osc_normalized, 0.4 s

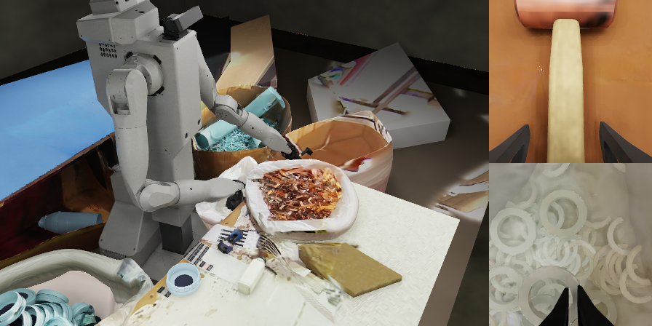R 292 116 -207, -7 37 -93, 99 13 -2, 7. L 488 647 -271, 42 35 -83, 64 -77 0, 59. Camera 886 -1454 1222, -28 78 -56, 94 34 0

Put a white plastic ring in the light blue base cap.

[-0.002, -0.001, 0.017, 0.000, 0.000, 0.000, 1.00, 0.000, 0.000, 0.000, 0.000, 0.000, 0.000, -0.33]
